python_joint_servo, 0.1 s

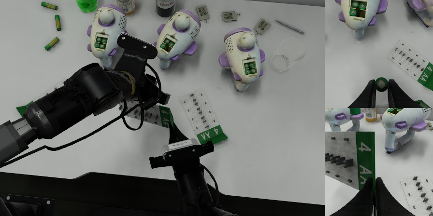R joints 75 100 -26 62 -54 -21, 241 -39 139, 85 37 -38, 38 -92 -4, 1. L joints -44 95 -76 7 46 -29, 321 26 218, 38 -29 -88, -35 -92 15, 12. Camera 101 -30 863, 25 3 -97, 12 -99 0
right.servo_j([1.314, 1.739, -0.456, 1.082, -0.944, -0.359])
right.gripper.move(0.001)
left.servo_j([-0.770, 1.655, -1.334, 0.124, 0.806, -0.502])
left.gripper.move(0.012)

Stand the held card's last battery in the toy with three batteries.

right.servo_j([1.090, 1.442, -0.346, 1.075, -0.608, -0.528])
right.gripper.move(0.000)
left.servo_j([-0.716, 1.850, -1.534, 0.253, 0.738, -0.417])
left.gripper.move(0.000)
